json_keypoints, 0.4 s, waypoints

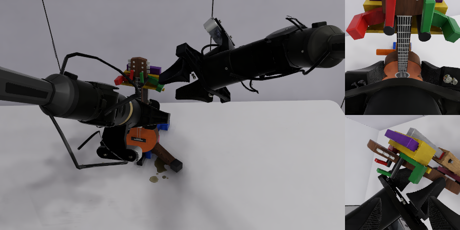R 388 -50 233, 33 80 -50, 20 -57 -79, 49. L 425 20 135, 70 -26 -66, -32 -95 2, 60. Camera -181 -3 618, 78 -6 -62, -8 -100 0
{"right": {"points": [349.1, -146.0, 293.2, 381.5, -29.9, 260.8, 395.4, -69.5, 206.1]}, "left": {"points": [341.1, 50.5, 214.4, 412.6, -18.0, 135.7, 438.3, 57.5, 133.7]}}

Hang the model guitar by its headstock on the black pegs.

{"right": {"points": [349.1, -145.8, 293.0, 381.6, -29.7, 260.6, 395.5, -69.4, 205.8]}, "left": {"points": [335.7, 52.2, 201.3, 412.8, 3.4, 121.1, 425.6, 39.6, 120.5]}}
